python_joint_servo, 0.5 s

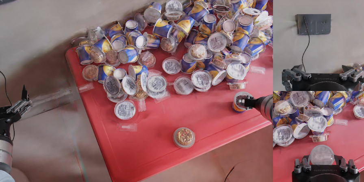R joints -137 23 91 129 116 -29 50, 345 -481 81, 49 -21 -84, -40 -91 -1, 64. L joints 57 -43 -19 -131 -57 33 -35, 549 224 243, 96 -11 -24, -12 -99 -3, 104. Camera 102 -2 887, 44 -15 -89, -33 -94 0
right.servo_j([-2.393, 0.395, 1.591, 2.256, 2.025, -0.511, 0.879])
right.gripper.move(0.064)
left.servo_j([0.987, -0.758, -0.336, -2.290, -0.989, 0.573, -0.608])
left.gripper.move(0.104)

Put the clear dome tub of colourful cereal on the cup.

right.servo_j([-2.462, 0.256, 1.639, 2.430, 2.209, -0.414, 1.089])
right.gripper.move(0.072)
